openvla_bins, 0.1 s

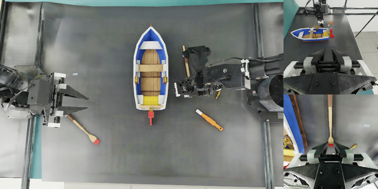R 187 -12 807, -1 18 98, 99 -13 4, 18. L -176 26 650, 86 13 49, -5 98 -18, 22. Camera 816, -3 -18 -98

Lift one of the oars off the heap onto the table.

128 128 129 128 128 128 0 128 128 128 128 128 128 74
